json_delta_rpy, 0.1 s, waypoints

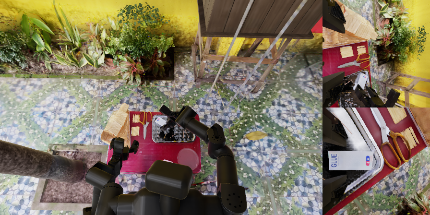R 569 10 31, 24 37 -90, 85 -53 1, 63. L 376 233 245, 81 -11 -57, -14 -99 -2, 82. Camera -11 40 1398, 46 0 -89, 2 -100 1

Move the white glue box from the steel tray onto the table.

{"right": {"position": {"x": 0.0, "y": 0.0, "z": -10.0}, "rotation": {"roll": -0.1, "pitch": 0.1, "yaw": -0.1}}}
